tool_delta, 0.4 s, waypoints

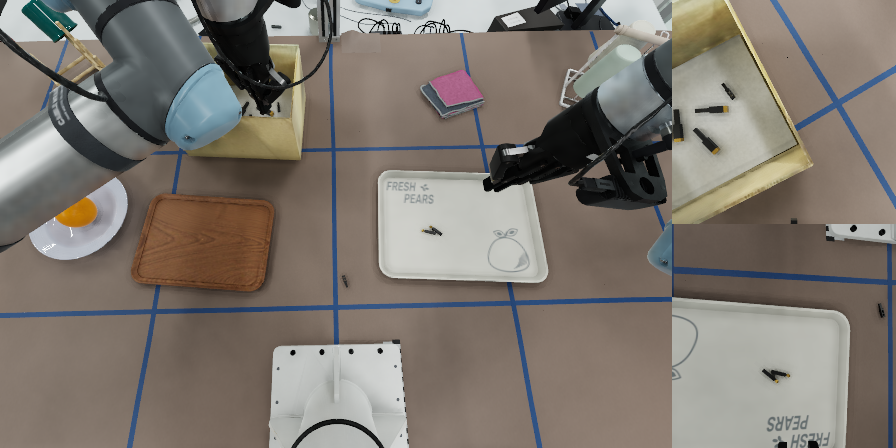R 261 418 200, -26 97 -1, -97 -26 -1, 17. L -130 418 357, 0 100 0, 86 0 -51, 5. Camera 648, 0 95 30, 100 0 0

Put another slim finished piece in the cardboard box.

R500500500500500500501 L543459530500500497495
